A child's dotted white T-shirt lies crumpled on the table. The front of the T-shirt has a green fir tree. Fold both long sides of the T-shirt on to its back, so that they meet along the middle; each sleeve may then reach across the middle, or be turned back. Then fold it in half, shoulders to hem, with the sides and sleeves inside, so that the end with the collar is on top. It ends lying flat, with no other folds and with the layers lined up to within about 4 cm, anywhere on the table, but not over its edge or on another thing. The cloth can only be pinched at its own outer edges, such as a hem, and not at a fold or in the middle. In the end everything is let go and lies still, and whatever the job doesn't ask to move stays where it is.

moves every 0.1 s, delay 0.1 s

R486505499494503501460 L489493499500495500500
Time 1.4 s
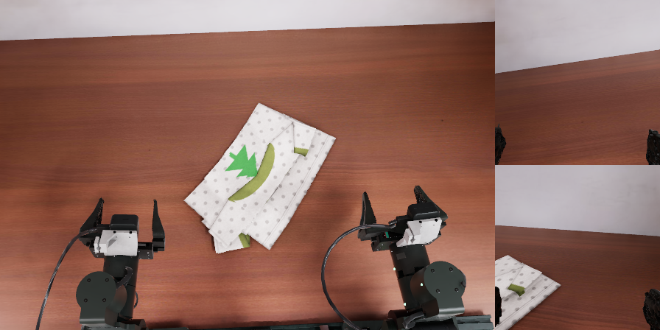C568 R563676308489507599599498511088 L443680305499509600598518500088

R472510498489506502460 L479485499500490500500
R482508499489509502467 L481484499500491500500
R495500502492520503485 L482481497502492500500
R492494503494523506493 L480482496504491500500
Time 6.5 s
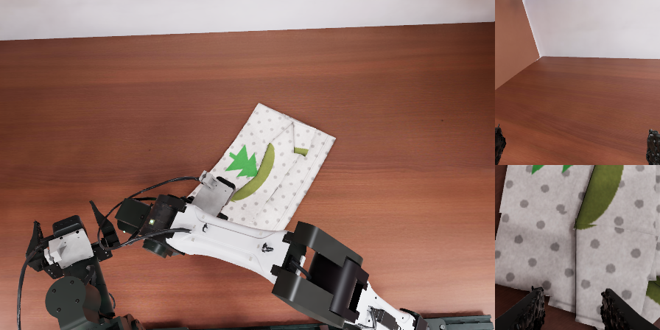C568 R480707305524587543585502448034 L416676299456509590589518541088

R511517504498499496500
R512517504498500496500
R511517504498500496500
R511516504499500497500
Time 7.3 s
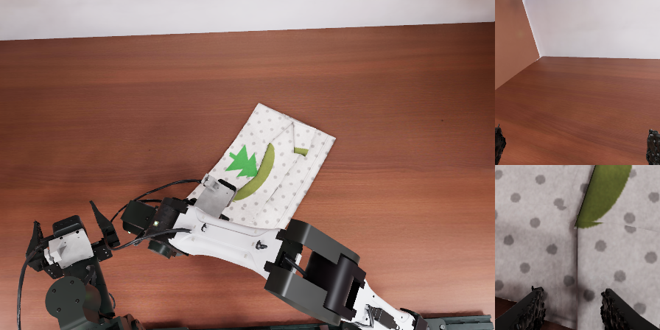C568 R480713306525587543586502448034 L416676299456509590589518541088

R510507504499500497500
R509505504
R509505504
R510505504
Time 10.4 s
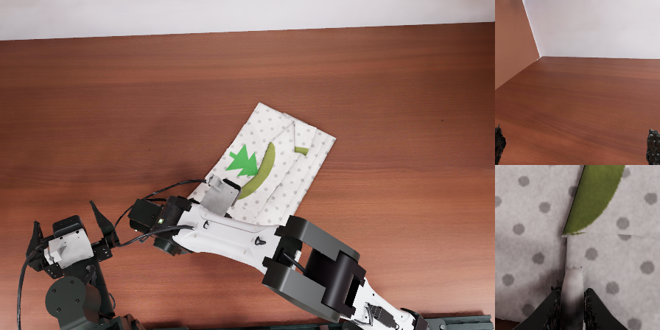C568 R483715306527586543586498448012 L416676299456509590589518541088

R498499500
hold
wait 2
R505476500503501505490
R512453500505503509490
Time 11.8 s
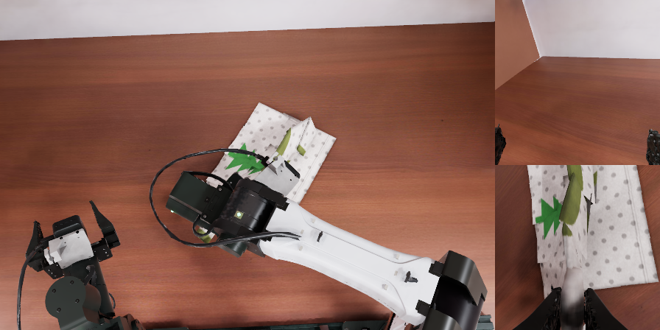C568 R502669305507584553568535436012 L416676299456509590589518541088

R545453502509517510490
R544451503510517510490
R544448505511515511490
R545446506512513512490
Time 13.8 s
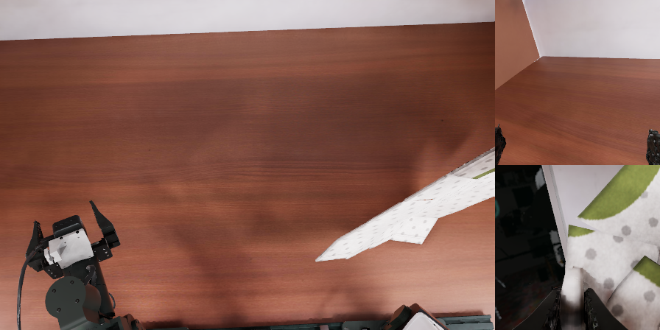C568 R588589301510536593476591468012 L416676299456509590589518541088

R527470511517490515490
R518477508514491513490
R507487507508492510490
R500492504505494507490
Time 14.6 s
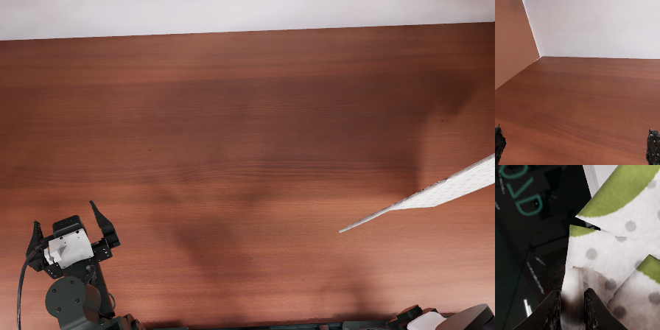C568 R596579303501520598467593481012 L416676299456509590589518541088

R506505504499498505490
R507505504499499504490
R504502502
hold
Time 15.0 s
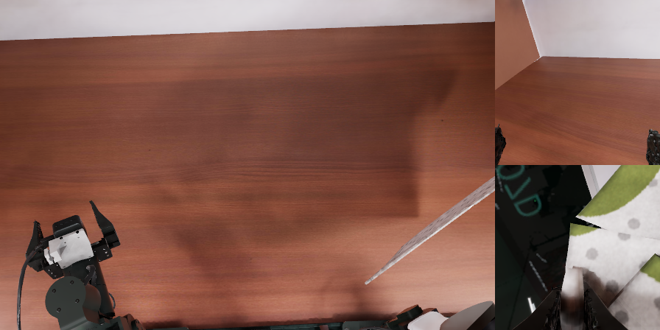C568 R598581304498521598463591480012 L416676299456509590589518541088

hold
hold
hold
hold
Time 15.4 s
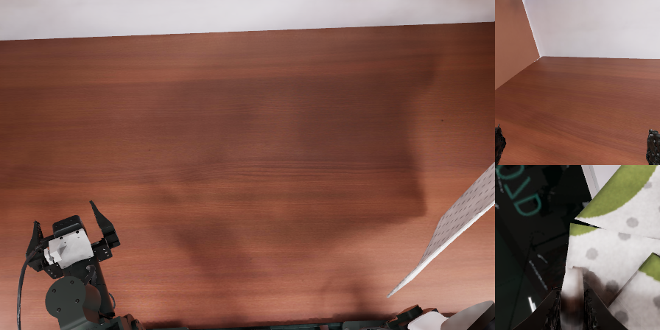C568 R598581304498521598463591480012 L416676299456509590589518541088

hold
hold
hold
hold
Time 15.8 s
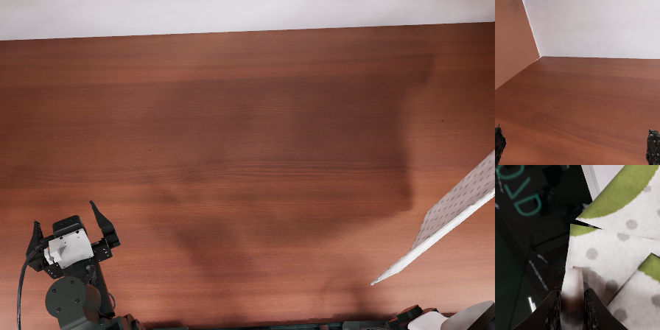C568 R598581304498521598463591480012 L416676299456509590589518541088

hold
hold
hold
hold
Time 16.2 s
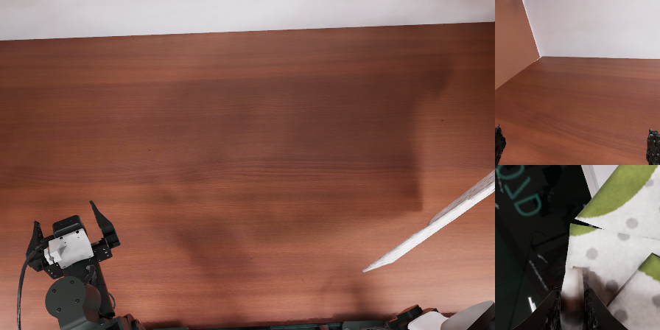C568 R598581304498521598463591480012 L416676299456509590589518541088

hold
hold
hold
hold
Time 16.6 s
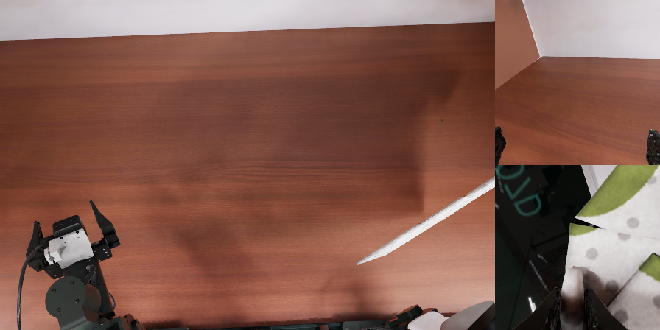C568 R598581304498521598463591480012 L416676299456509590589518541088

hold
hold
hold
hold
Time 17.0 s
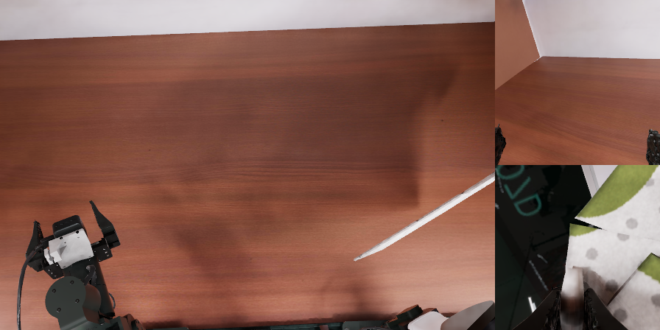C568 R598581304498521598463591480012 L416676299456509590589518541088

hold
hold
hold
hold
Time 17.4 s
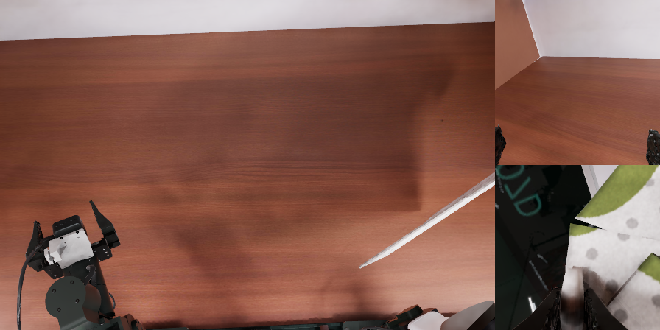C568 R598581304498521598463591480012 L416676299456509590589518541088

hold
hold
hold
hold
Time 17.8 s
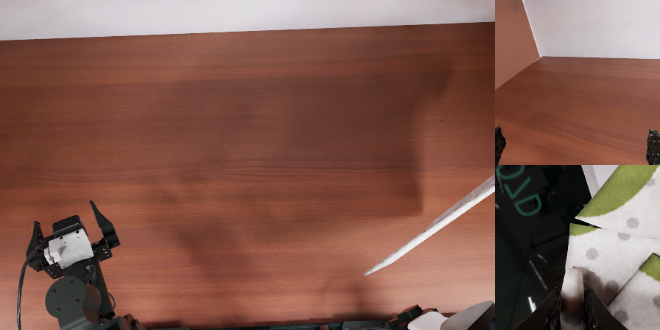C568 R598581304498521598463591480012 L416676299456509590589518541088

hold
hold
hold
hold
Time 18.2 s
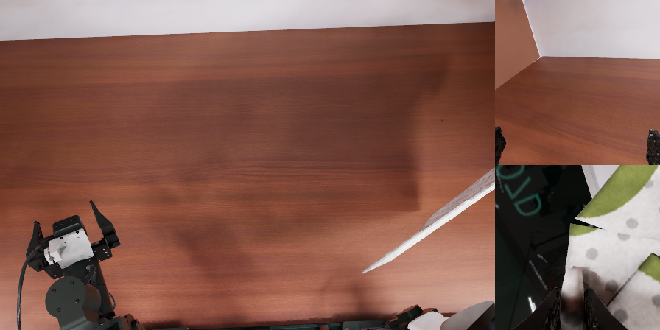C568 R598581304498521598463591480012 L416676299456509590589518541088

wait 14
R490511504498497497490
R480521508496493494490
R472531511493489493490
R479526510494491494490
R482528512494492493490
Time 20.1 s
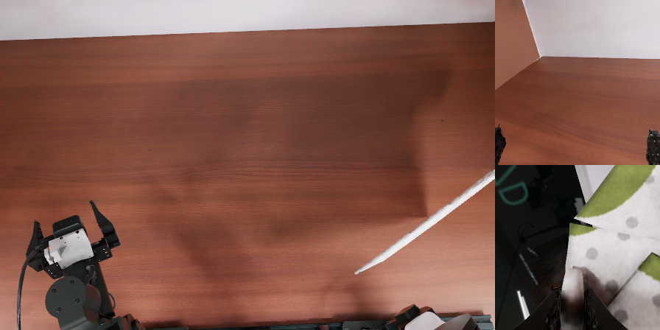C568 R590586306491524597470592474012 L416676299456509590589518541088

R480532515493491492490
R473536515492490492490
R482528511494494493490
R482528511493495493490
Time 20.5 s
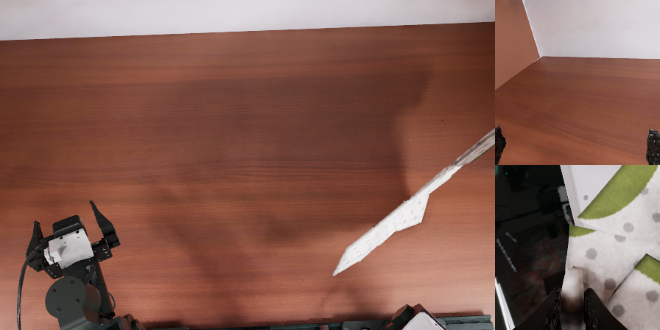C568 R581594310483530594480592467012 L416676299456509590589518541088

R478530513493494492490
R473535515492492492490
R483529511493496493490
R483529511493496493490
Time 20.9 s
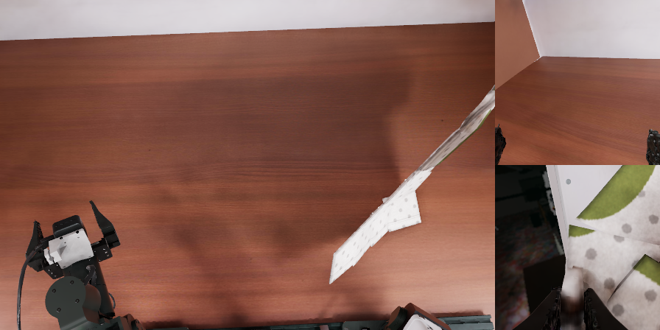C568 R572601313477536590490591461012 L416676299456509590589518541088

R478531513493494492490
R471535514492492491490
R481529511493495493490
R481529511493495492490
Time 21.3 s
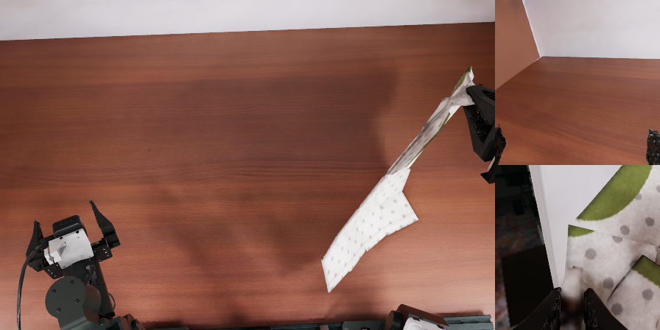C568 R563609316470542586500590456012 L416676299456509590589518541088

R477530512493494491490
R470534513493491490490
R480529512494494492490
R480531512494494491490
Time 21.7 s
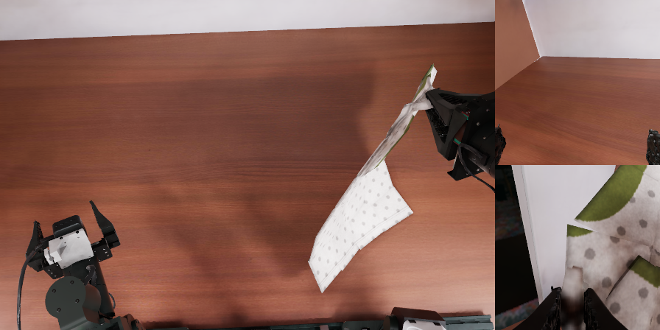C568 R555615318466548581510587453012 L416676299456509590589518541088

R475533514494492490490
R469538514493490489490
R478532512494493490490
R477533511493493490490
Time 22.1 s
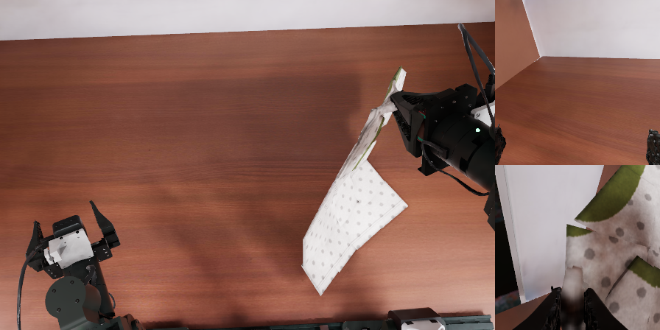C568 R546622322462554575521584450012 L416676299456509590589518541088

R474534511494492489490
R468538512494491489490
R477534510494493490490
R477534508495493490490
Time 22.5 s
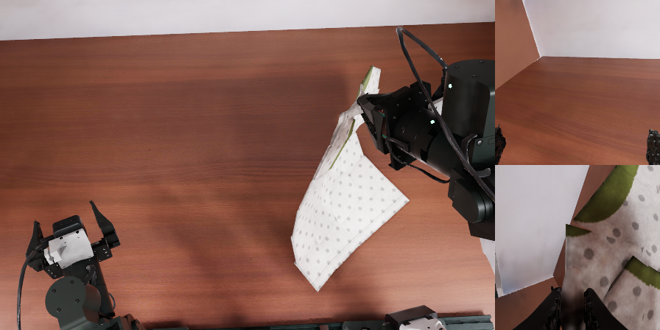C568 R537629325460560569531580449012 L416676299456509590589518541088

R474534508495493489490
R467540509494491488490
R476536508495493490490
R477536507495493489490
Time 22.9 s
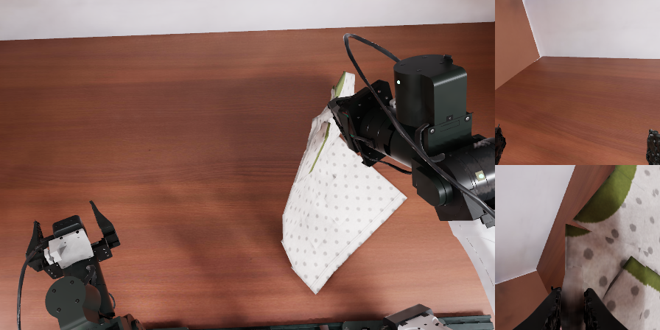C568 R528637328459565564541576449012 L416676299456509590589518541088

R474535506496493489490
R467539508495491488490
R475535506496493489490
R476535506496493489490
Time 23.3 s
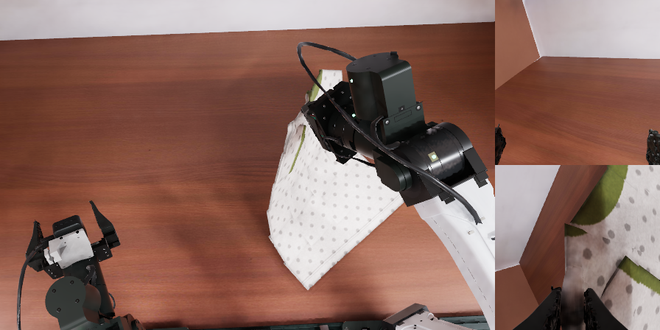C568 R519645330459570559550571450012 L416676299456509590589518541088

R473534505497492489490
R468539506496490487490
R475532505497492489490
R475528506499494490490
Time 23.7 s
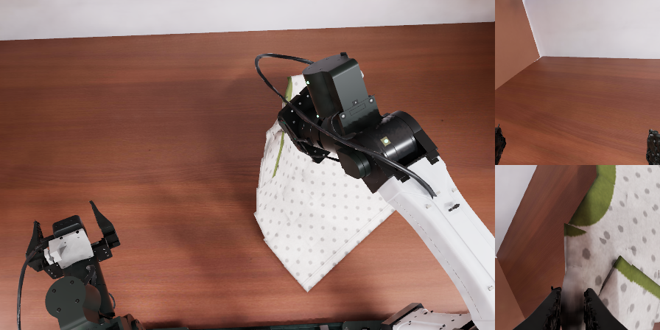C568 R511655332462576552560563451012 L416676299456509590589518541088

R472524507501494490490
R466528507500494489490
R474524506500495490490
R475524506500497490490
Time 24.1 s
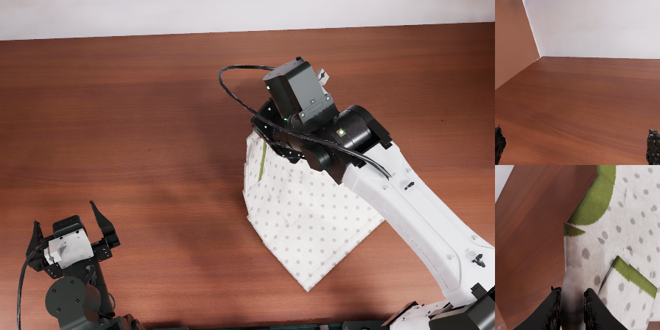C568 R502663334465580548567558453012 L416676299456509590589518541088

R473523506502498490490
R467528506501498489490
R475525504501499490490
R476525505501500491490
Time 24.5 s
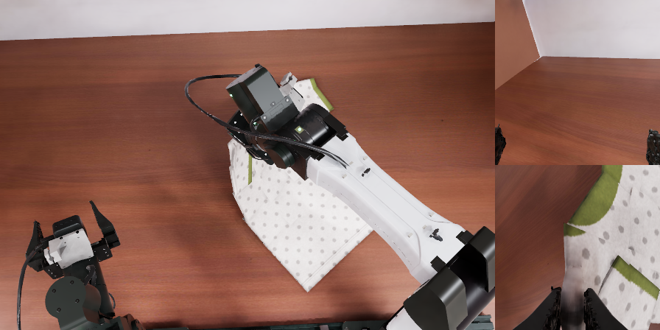C568 R493671335470583547574551456012 L416676299456509590589518541088

R474525506502501491490
R467529506501501491490
R475527503501501492490
R476527503501502493490
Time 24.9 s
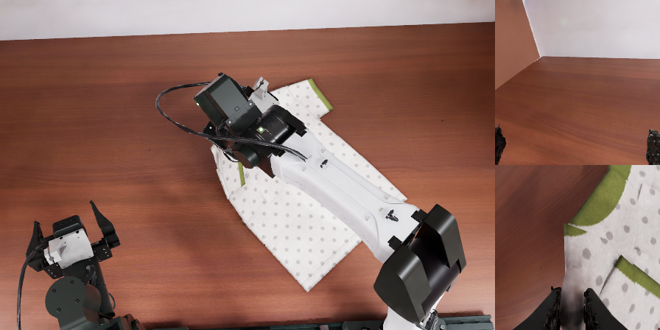C568 R485678337476585547578546457012 L416676299456509590589518541088

R473526505503503494490
R467530506503502494490
R475528502502502494490
R476529502502503495490
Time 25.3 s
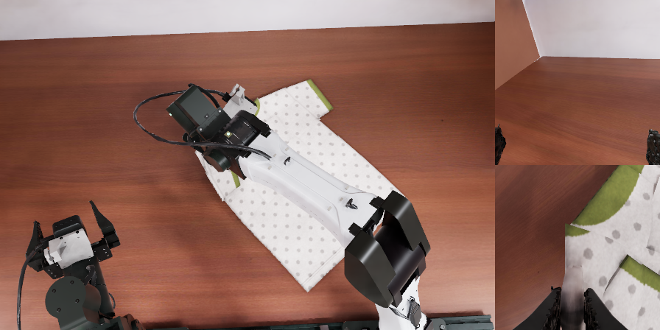C568 R477686338480585549579543457012 L416676299456509590589518541088

R472527503504503496490
R466531504504503496490
R475529500503502496490
R475530499503503496490
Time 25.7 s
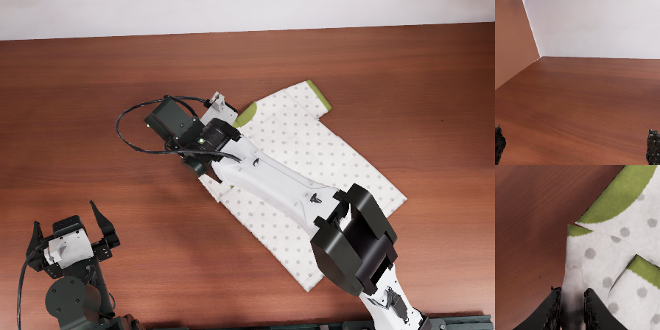C568 R468694340483584551579543457012 L416676299456509590589518541088

R473529501505504496490
R467533500506505496490
R475530497504504495490
R477529497504504495490
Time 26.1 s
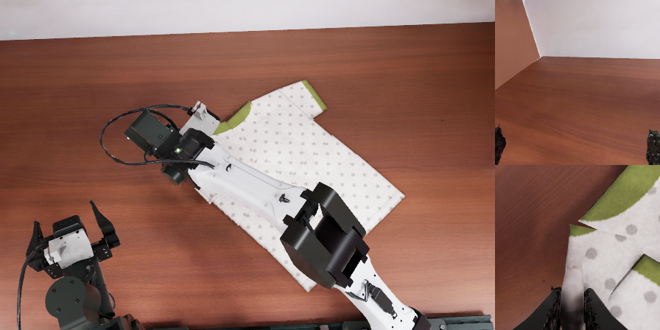C568 R459702341486582555579543456012 L416676299456509590589518541088

R478524500505504496490
R478524499505504496490
R482527495503503495490
R485525495503503495490
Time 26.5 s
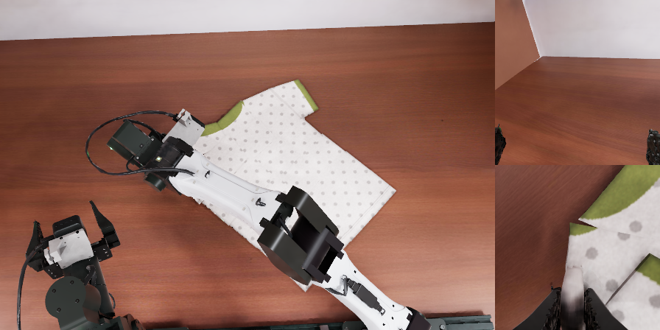C568 R452707342488580559578544456012 L416676299456509590589518541088

R490519495503503496490
R491516495502502496490
R492515494502502496490
R491516495502501496490
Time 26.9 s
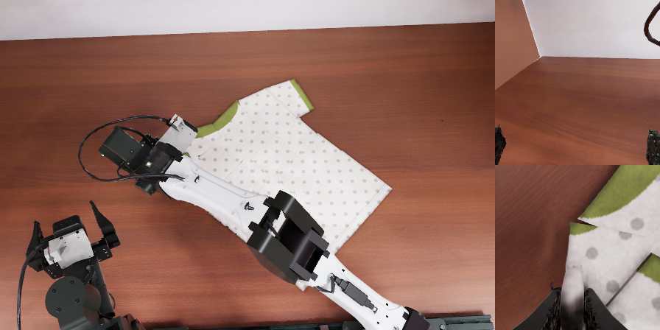C568 R449709343490579561577544455012 L416676299456509590589518541088

R492519493502501496490
R493520493501501496490
R493519492501501496490
R494516493501501496490
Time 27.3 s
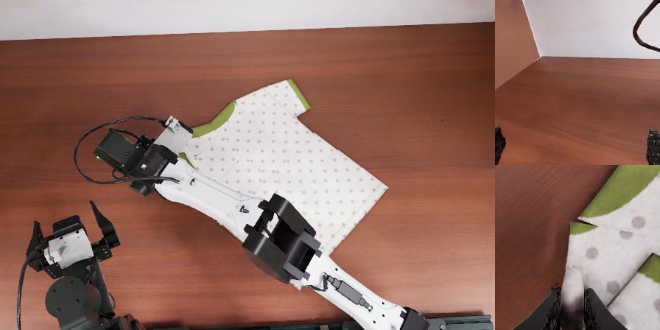C568 R447712343491578561577544454012 L416676299456509590589518541088

R496514492501501496525
R497513492501500496525
R498512492501500496518
R499513492501500496500
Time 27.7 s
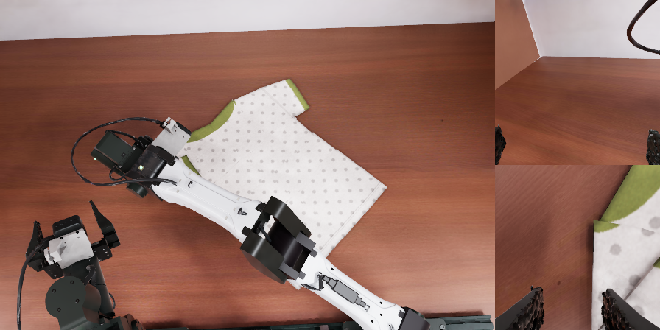C568 R446712343491578562577545454035 L416676299456509590589518541088

R500513493501500496500
R501514494500500496500
R502513496499500497500
R503510498
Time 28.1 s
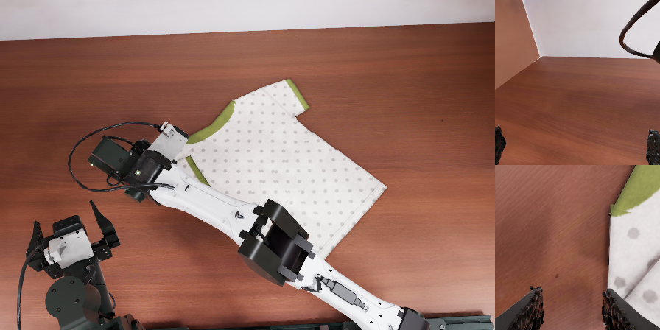C568 R445714341493578562578543455036 L416676299456509590589518541088

R502504500
R502500500
hold
hold
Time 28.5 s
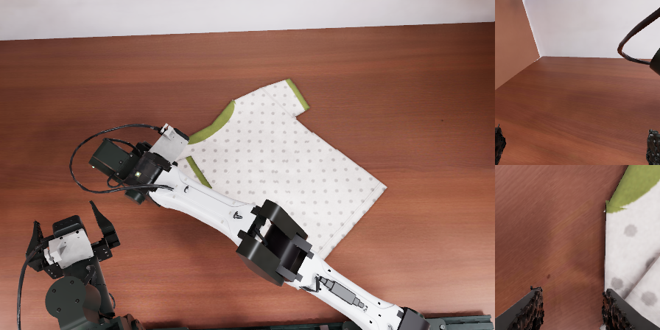C568 R445715341494578562578543455036 L416676299456509590589518541088

hold
R512487494501495498514 L507490499496498496460
R522473489502490496514 L515481498492497493460
R535469491501484493507 L521483505490494491467
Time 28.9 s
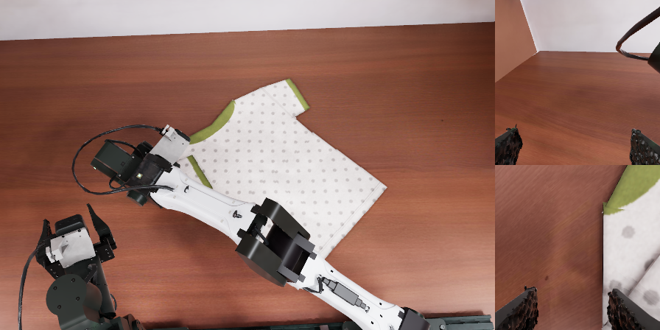C568 R449715340494578563580541456049 L420676299460518590591518537049

R537468500502480494500 L519493510489489490485
R528469505503481496500 L509507508489486491493
R533472512503481495500 L505511508490483491500
R534476514503479495500 L509508512492483490500
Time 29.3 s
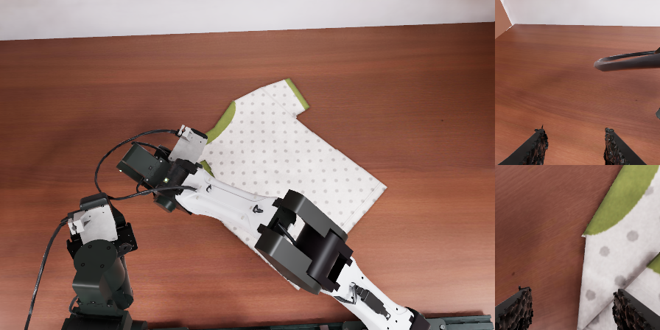C568 R460711339489577563588537470049 L429678303461536585592516536035

R532479511502479494500 L514507514493486490500
R532477512503478495500 L517509515493487489500
R532477512504477496500 L520510517493488487500
R530479509503478496500 L521507518495490488500
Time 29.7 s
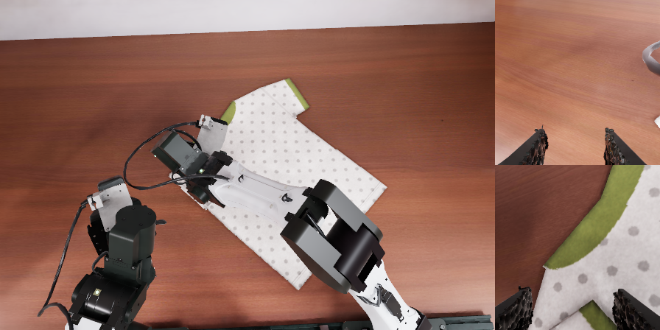C568 R473711343484577562594531486049 L437684308458553574590515541035

R531479510504477496500 L524510520494490487500
R531480510504476496500 L527512521492491487500
R528481509504477496500 L527511521493492487500
R529480510504476496500 L530514521492493486500
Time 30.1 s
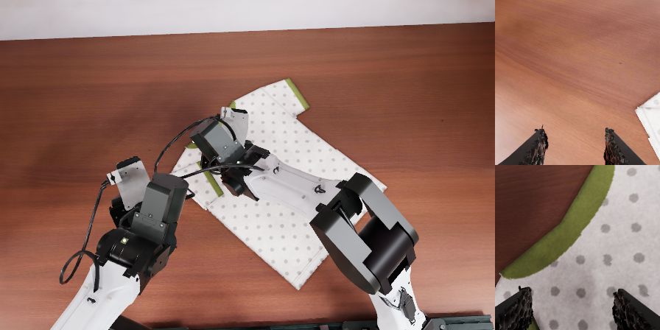C568 R486710346479578559597524503049 L444690314458566562588512547035

R529480510505475497500 L533516521491493485500
R526479509505477498500 L532515520491494487500
R527479510506476498500 L533517520490494486500
R528480509506475498500 L535518521489495486500
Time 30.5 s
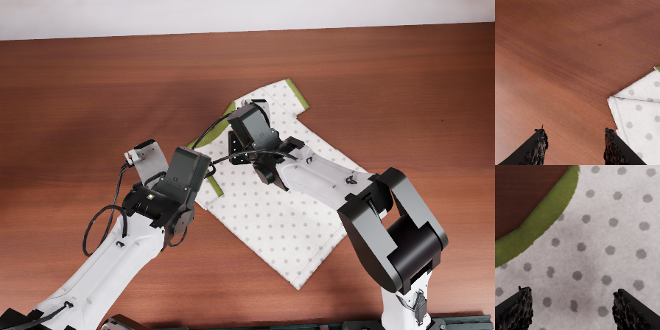C568 R498710350474579556596519519049 L453695320462578550586509551035

R526480509506476498500 L534518520490495487500
R527480509506475498500 L534520518489495487500
R528479509507474498500 L536520518488495486500
R525480507506475498500 L533519517489496487500
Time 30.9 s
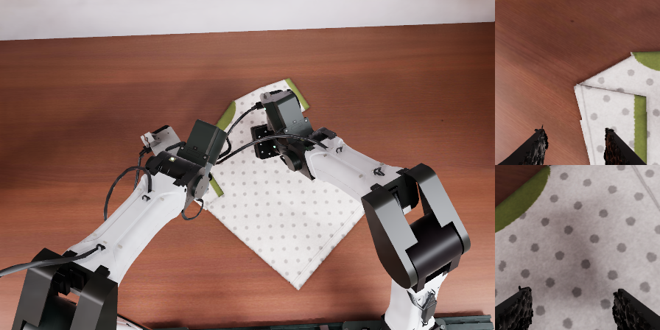C568 R511710354468580551592513536049 L462700326470588537583506555034

R527481507507475498500 L528516513491497489500
R527481508507473498500 L522513509492497491500
R525479509508475499500 L518510508494498494500
R521477511509477500500 L512508505496498496500
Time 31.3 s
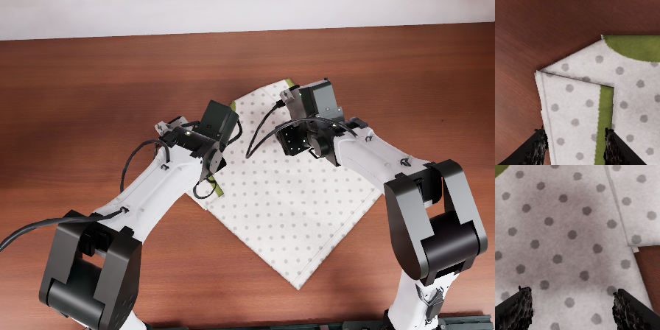C568 R524712355465583544585509552049 L469704331478593529582502557034

R514475513510478501500 L507505502497499498500
R511475514510480501500 L504504500
R509476514509483502500 L503503501
R506480512508485502500 L503504501
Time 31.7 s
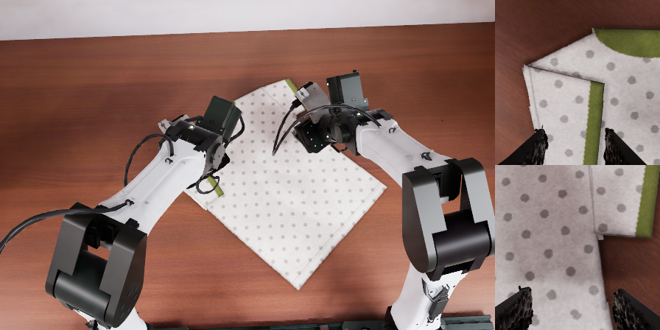C568 R531710357461583541577504564049 L470704331479594527582501557034

R502483511507488503500 L502504501
R501486510506489503500 L502503500
R502487509505490503500 L501502500
R504487510505491503500 L501500500
